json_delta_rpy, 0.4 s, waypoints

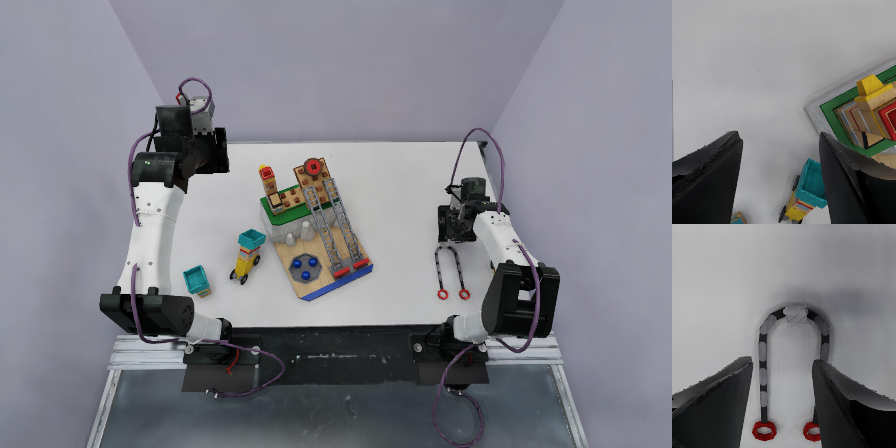R 294 -335 85, 41 -1 -91, -1 -100 1, 40. L 382 296 329, 80 -2 -60, -2 -100 0, 56. Camera -173 14 950, 51 -2 -86, -1 -100 1

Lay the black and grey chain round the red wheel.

{"right": {"position": {"x": 2.8, "y": -10.4, "z": 1.4}, "rotation": {"roll": 0.4, "pitch": 2.7, "yaw": -0.6}, "grip": 0.44}, "left": {"position": {"x": 0.3, "y": -0.2, "z": 0.0}, "rotation": {"roll": 0.1, "pitch": 0.1, "yaw": -0.1}}}
